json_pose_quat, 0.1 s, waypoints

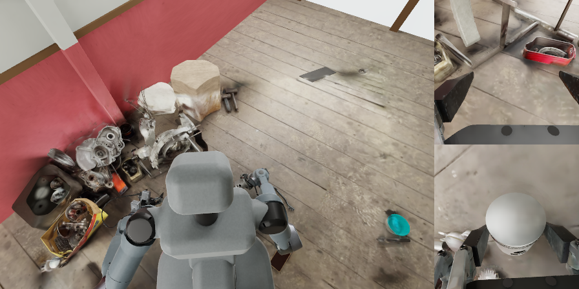R 371 -223 64, 27 22 -94, -83 -44 -34, 66. L 296 328 234, 78 -22 -58, -26 -97 1, 101. Camera -176 -38 1510, 51 -2 -86, -7 -100 -2
{"right": {"position": [0.371, -0.223, 0.064], "rotation": [0.165, -0.846, 0.503, -0.059], "gripper": 0.066}, "left": {"position": [0.296, 0.328, 0.234], "rotation": [0.066, 0.882, -0.113, 0.452], "gripper": 0.101}}

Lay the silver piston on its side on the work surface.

{"right": {"position": [0.363, -0.198, 0.070], "rotation": [0.194, -0.840, 0.506, -0.031], "gripper": 0.025}}
